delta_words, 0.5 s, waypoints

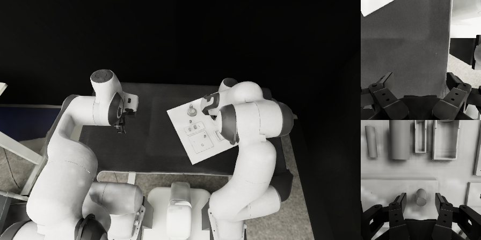R 237 1123 644, -1 100 1, -91 -1 -41, 48. L -245 859 458, 0 100 1, -3 1 -100, 85. Camera 1177, 1 88 48, 100 -1 0

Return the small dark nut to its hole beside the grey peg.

R left 30 up 50 near 42 tipaway 0 close 7
